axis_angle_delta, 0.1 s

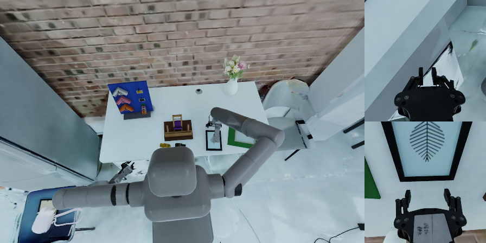R 458 -278 39, 21 -2 -98, 10 99 0, 69. L 281 324 -99, 79 -45 -42, -62 -64 -46, 18. Camera -121 -28 1220, 47 -2 -88, -7 -100 -1

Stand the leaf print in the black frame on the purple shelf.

right position: 0.0 -0.1 -1.4; rotation: -0.17 0.98 -0.11 0.3; gripper: 7.0
left position: 0.0 0.0 0.0; rotation: 0.31 -0.57 0.76 0.1; gripper: 2.0
